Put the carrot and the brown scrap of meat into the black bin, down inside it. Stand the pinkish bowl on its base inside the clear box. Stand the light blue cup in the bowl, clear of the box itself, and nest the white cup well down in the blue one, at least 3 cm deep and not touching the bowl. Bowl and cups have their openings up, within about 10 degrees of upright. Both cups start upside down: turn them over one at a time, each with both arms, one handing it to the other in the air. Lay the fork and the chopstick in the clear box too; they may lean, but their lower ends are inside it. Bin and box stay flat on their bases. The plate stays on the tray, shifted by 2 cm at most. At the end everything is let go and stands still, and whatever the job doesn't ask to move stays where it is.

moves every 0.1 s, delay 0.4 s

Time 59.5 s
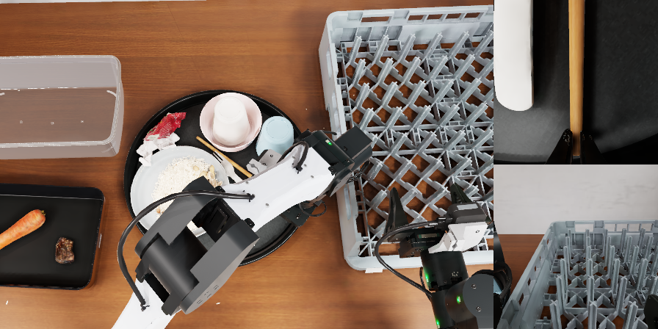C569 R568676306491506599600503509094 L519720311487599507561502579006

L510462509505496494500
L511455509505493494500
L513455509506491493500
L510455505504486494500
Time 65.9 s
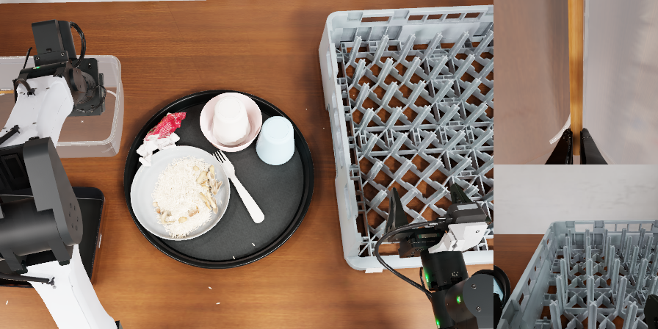C569 R568676306491506599600503509094 L424711368498588548497452588006

L504515500498501500510
L505515499
L505515499
L505514499
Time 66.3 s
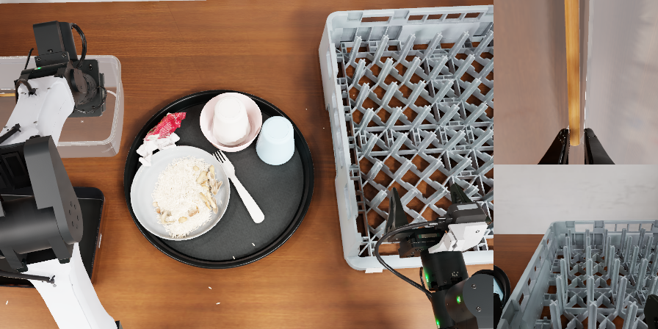C569 R568676306491506599600503509094 L424712368499588548497452588016

L505511500
L505510500
L505509500
L505509500
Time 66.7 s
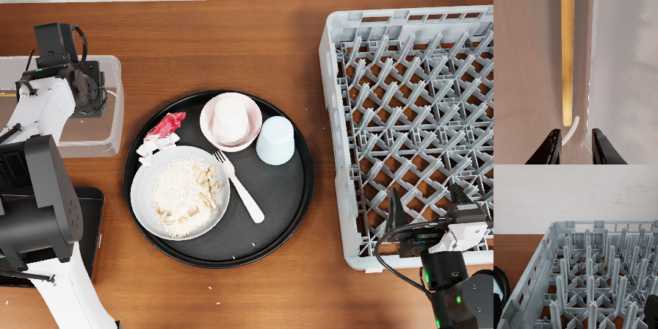C569 R568676306491506599600503509094 L424713368499588548497452588021

L505509500
L504509500
L502506500
L501503500
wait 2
